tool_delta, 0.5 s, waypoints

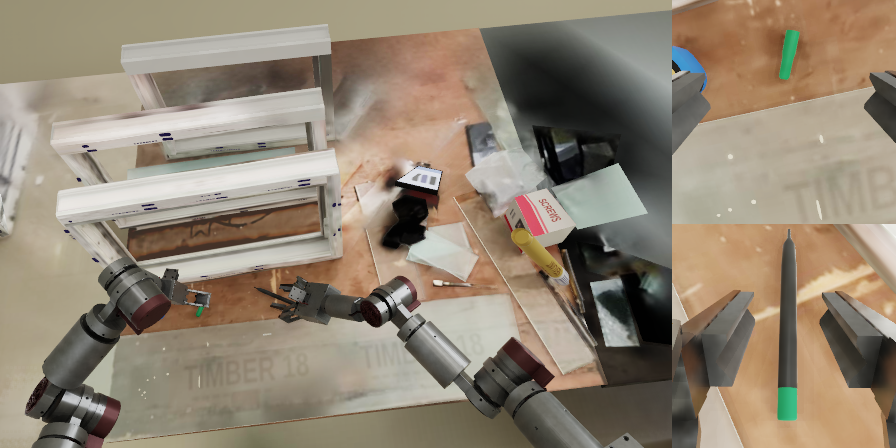R -169 1205 470, -63 69 36, 39 -12 91, 39. L -374 1109 424, 1 97 23, 99 1 -11, 81. Camera 1226, -2 87 49, 100 2 0

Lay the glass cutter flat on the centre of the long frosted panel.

R541529404500500500501 L500500500500500500501
